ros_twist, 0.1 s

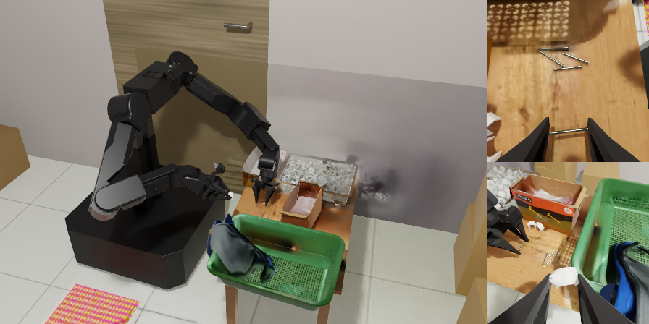R 399 -217 176, 80 29 -53, 34 -94 0, 28. L 480 -52 39, 0 -49 -87, -100 3 -1, 39. Camera 911 -1466 1249, -28 78 -56, 94 34 0

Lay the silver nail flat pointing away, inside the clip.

right_twist: {linear: {x: 0.000, y: 0.000, z: 0.000}, angular: {x: 0.00, y: 0.00, z: 0.00}}
right_gripper: {position: 0.022}
left_twist: {linear: {x: 0.008, y: 0.023, z: -0.035}, angular: {x: 0.08, y: -0.01, z: -0.18}}
left_gripper: {position: 0.035}
